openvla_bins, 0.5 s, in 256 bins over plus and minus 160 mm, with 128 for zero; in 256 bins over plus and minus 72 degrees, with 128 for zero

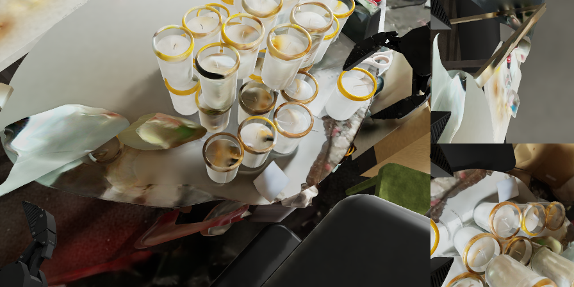R 282 -96 633, -58 44 68, -39 -89 24, 107. L -368 121 507, -56 -61 56, 82 -52 24, 108. Camera 686, 0 -40 -92

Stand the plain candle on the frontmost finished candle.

145 116 136 122 128 150 253 128 128 128 128 128 128 255
